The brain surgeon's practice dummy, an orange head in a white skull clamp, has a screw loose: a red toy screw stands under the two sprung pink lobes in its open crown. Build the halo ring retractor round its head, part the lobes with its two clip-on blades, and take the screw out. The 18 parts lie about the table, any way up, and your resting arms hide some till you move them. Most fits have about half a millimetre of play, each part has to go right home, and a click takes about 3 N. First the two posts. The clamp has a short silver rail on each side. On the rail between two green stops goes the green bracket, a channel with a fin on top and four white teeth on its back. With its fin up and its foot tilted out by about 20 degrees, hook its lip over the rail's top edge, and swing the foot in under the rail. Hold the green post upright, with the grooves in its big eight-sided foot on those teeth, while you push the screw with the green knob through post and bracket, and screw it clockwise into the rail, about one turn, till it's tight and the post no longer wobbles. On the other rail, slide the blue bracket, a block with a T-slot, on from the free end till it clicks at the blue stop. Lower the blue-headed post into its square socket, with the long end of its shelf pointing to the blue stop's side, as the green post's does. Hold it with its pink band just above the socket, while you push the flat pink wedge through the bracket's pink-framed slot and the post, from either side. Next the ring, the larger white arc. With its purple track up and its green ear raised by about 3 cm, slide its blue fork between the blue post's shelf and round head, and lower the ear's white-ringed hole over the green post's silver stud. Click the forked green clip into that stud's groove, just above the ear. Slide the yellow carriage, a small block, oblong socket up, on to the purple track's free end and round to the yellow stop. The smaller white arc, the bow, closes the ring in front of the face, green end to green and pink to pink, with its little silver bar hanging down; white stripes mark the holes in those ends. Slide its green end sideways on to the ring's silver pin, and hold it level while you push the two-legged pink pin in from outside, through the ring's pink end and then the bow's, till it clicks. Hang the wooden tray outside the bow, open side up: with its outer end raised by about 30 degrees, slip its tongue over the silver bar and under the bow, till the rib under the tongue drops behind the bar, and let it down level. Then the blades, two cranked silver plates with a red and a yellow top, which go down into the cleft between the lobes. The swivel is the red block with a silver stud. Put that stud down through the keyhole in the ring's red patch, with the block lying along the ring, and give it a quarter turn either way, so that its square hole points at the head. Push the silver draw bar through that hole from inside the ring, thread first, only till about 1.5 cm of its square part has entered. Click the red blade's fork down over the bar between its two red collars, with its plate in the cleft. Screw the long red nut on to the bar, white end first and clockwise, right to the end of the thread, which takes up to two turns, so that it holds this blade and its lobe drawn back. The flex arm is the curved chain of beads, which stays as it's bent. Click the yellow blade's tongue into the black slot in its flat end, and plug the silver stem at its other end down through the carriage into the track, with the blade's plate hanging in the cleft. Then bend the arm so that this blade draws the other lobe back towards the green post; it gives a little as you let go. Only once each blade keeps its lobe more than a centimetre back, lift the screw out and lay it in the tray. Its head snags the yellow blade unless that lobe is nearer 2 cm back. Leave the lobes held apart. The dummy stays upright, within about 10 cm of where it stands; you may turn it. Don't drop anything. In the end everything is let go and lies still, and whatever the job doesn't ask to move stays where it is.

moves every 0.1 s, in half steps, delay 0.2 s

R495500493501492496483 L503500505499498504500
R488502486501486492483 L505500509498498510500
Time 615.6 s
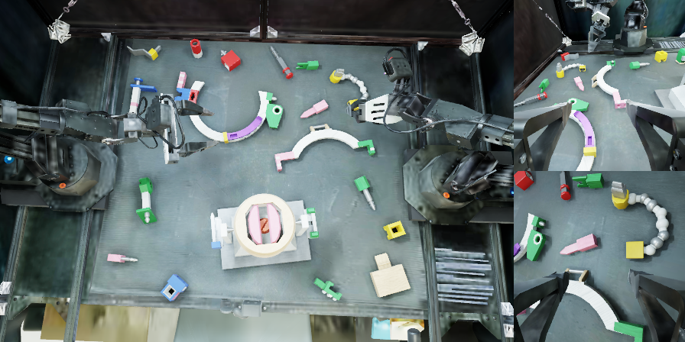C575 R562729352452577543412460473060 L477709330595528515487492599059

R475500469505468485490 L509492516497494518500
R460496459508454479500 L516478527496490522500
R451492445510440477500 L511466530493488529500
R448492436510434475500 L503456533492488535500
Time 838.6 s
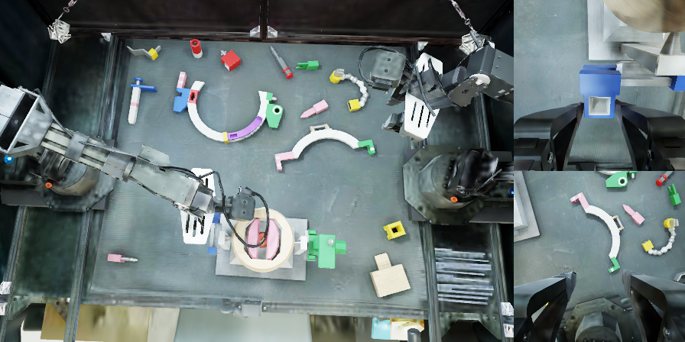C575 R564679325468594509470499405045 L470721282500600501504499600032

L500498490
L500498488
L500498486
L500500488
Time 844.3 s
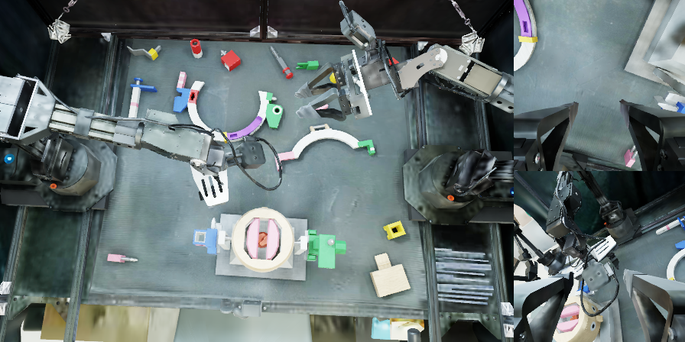C575 R517657323406531486494444418050 L474716304497600501467498594045

R499500660465570527500 L440526648496450501500
R515522663464570518500 L429526642496450501500
R536548656462570508500 L414526635498448502500
R550566648461568501500 L405528628495448503500
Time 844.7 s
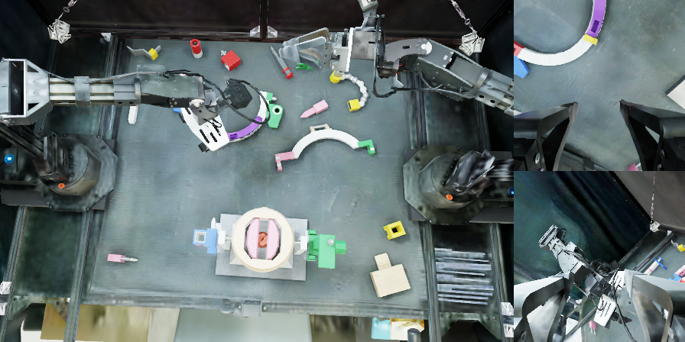C575 R511653348403511521478427436050 L467720330495600498440499580045

R563588628459566493500 L393528618496446501500
R572602616457562489500 L382530608495446503500
R576610588458556485500 L370530594496444501500
R560578555470536487500 L412520554496464499500
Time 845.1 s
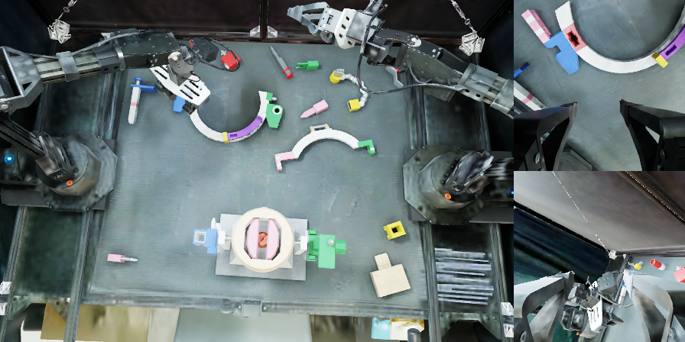C575 R520667375421523558455415473050 L450726356495600494416499554045

R562588543466534484500 L406522549496462499500
R572608532456538482500 L391528542494456501500
R587634525447542477500 L360534549494444501500
R587638501442538474500 L385540531496454501500
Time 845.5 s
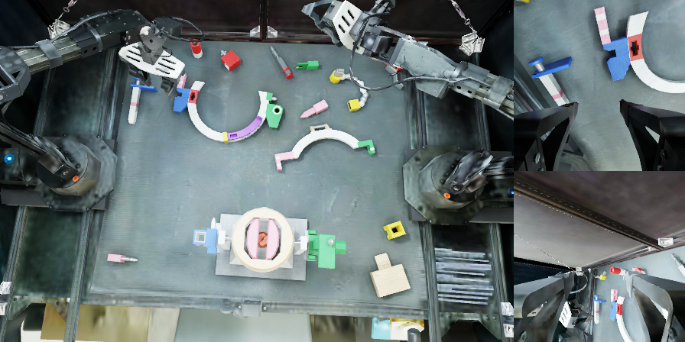C575 R530683384440545567444417505050 L433730367497600491405500532045

R586638482438534473500 L421544511496470499500
R581636475433530476500 L465542494496488499500
R579636477431530478500 L482540489496494499500
R569622473427526486500 L488530488
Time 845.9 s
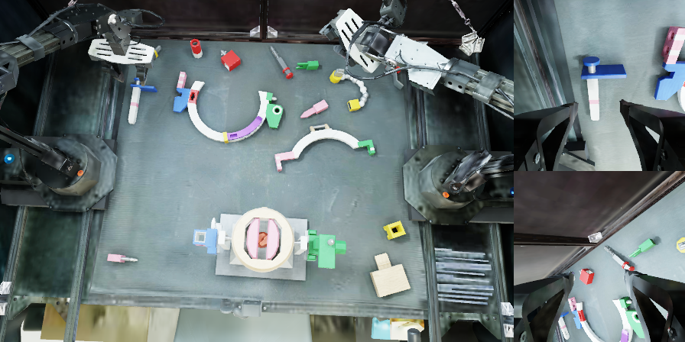C575 R542704383461572557437434540050 L419735372499599490401500511045

R556606467424522491500 L490520488
R535582463424518503500 L490514490
R517564458427518514500 L490512490
R498540463431516525500 L490512490
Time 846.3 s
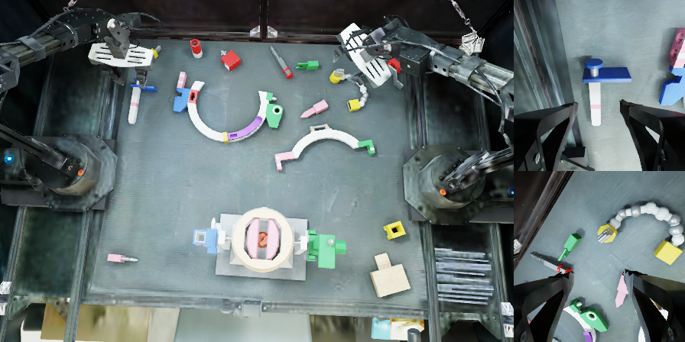C575 R554726377477595522439468572050 L418737372500600490401501510045

R485524467433514535500 L490510490
R473516479450512534500 L490510490
R470518487465510528500 L490510490
R473516493485506518500 L490510490
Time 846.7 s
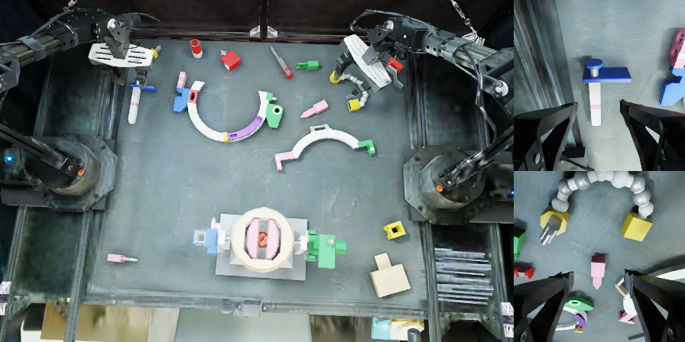C575 R554735369465592483447496585050 L418738372500600490401501510045

R480516497494504509500 L490510490
R491508503501504504500 L490510490
R497502504 L491508492
L495506495
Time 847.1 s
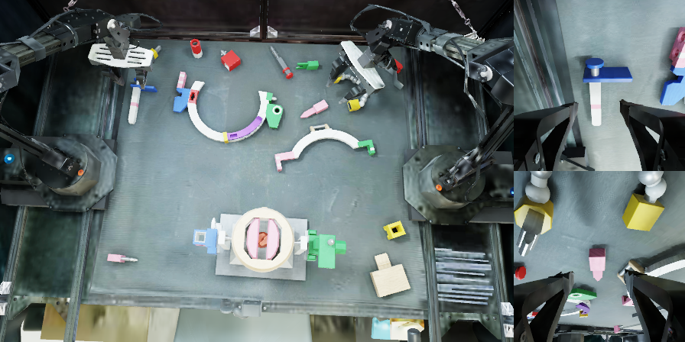C575 R550739368456586473450502587050 L418738372500599489400501510045

R500496498 L497504495
R500496498 L497504495
R501496496 L497504495
R501496496 L497504495
R501496496 L497504495
R501496496 L497504495
R501496496 L497504495
R500494498 L497504495
R500492500
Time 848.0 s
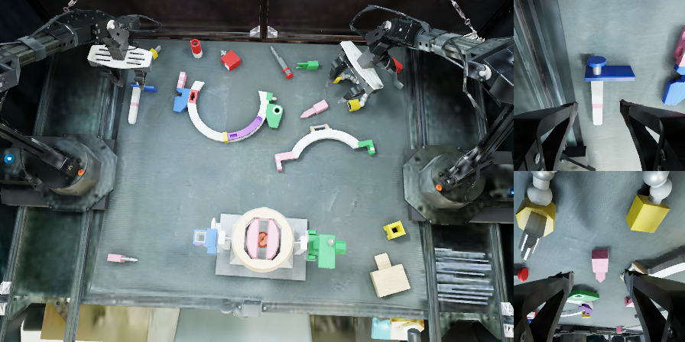C575 R550740368456586474451501587050 L417739371499599488400501509045

R500492500
R500492500
R500492500
R500492500
R500496500
hold
